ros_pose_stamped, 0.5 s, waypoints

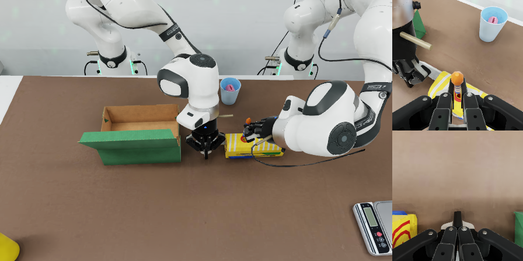R 524 -4 26, 26 6 -96, 7 -100 -4, 0. L 500 123 152, -60 -40 -69, -55 84 -1, 11. Camera 1064 -33 896, -59 -1 -81, -1 100 0
right_pose: {position: {x: 0.5241, y: -0.0041, z: 0.0261}, orientation: {x: -0.990, y: -0.030, z: -0.134, w: 0.026}}
right_gripper: {position: 0.0004}
left_pose: {position: {x: 0.4998, y: 0.1232, z: 0.1520}, orientation: {x: 0.261, y: -0.881, z: 0.115, w: 0.377}}
left_gripper: {position: 0.0107}

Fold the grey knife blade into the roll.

right_pose: {position: {x: 0.5244, y: -0.0041, z: 0.0268}, orientation: {x: -0.990, y: -0.030, z: -0.137, w: 0.028}}
right_gripper: {position: 0.0003}
left_pose: {position: {x: 0.4986, y: 0.1264, z: 0.1519}, orientation: {x: 0.261, y: -0.885, z: 0.108, w: 0.369}}
left_gripper: {position: 0.0005}
